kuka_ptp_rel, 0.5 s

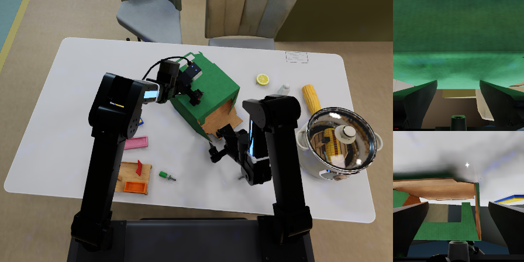R joints 16 146 27 86 -12 -13, 333 -108 62, 70 43 -57, -51 86 1, 83. L joints -21 143 90 9 26 22, 521 -22 136, 44 -60 -66, 81 59 0, 70. Camera -3 -4 912, 40 -2 -92, -4 -100 0

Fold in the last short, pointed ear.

R: PTP_REL {A1 -1.88, A2 3.97, A3 8.09, A4 -4.29, A5 -1.24, A6 -0.88}
R: GRIP(83.7)
L: GRIP(69.9)
